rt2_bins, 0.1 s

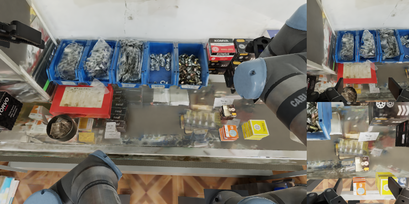R 400 -330 199, 3 0 -100, 0 -100 0, 88. L 376 321 432, 48 -3 -87, -4 -100 1, 88. Camera 58 -10 734, 48 2 -88, 3 -100 -1

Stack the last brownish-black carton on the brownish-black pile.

0 128 128 128 128 128 128 0 128 128 128 128 128 128 0
